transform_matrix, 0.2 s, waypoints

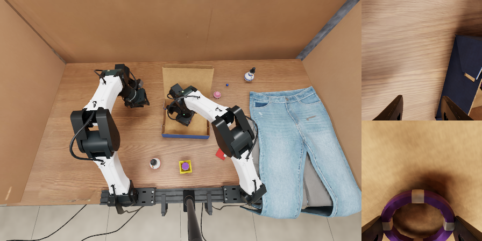R 363 0 21, 0 0 -100, 86 -50 0, 55. L 418 202 96, 3 -37 -93, 5 -93 37, 34. Camera 43 25 826, 36 0 -93, -3 -100 -1
right matrix: 0.503 0.864 0.001 0.363 0.864 -0.503 0.004 0.000 0.004 -0.002 -1.000 0.021; gripper: 0.055
left matrix: 0.998 0.055 0.028 0.418 0.061 -0.926 -0.372 0.202 0.005 0.373 -0.928 0.096; gripper: 0.034

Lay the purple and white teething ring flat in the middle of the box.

right matrix: 0.503 0.864 -0.007 0.364 0.864 -0.503 0.004 0.000 0.000 -0.008 -1.000 0.020; gripper: 0.084
left matrix: 0.998 0.054 0.029 0.419 0.061 -0.927 -0.371 0.202 0.007 0.372 -0.928 0.096; gripper: 0.074
